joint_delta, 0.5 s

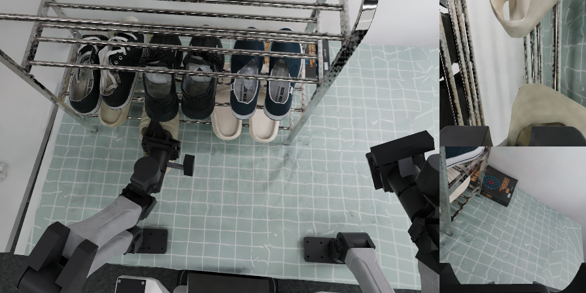R joints 3 44 67 -59 4 -27, 204 -323 282, 81 -2 -59, 26 -88 40, 49. L joints -26 69 8 51 -18 91, 325 251 146, 98 -13 -16, -15 9 -99, 8. Camera 23 48 915, 30 1 -96, 5 -100 0

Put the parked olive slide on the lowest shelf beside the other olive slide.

R500500500500500500501 L630651594586646528492
